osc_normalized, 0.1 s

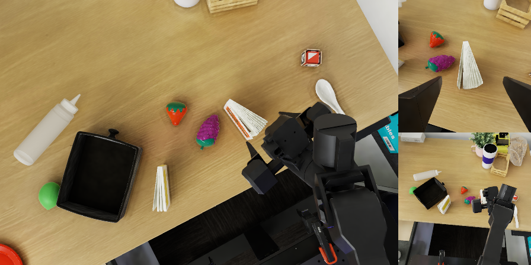R 457 -96 145, 62 15 -77, 23 -97 0, 80. Camera 484 36 858, 5 -2 -100, -48 -88 0

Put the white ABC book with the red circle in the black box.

[0.008, -0.003, -0.017, 0.000, 0.000, 0.000, -0.85]
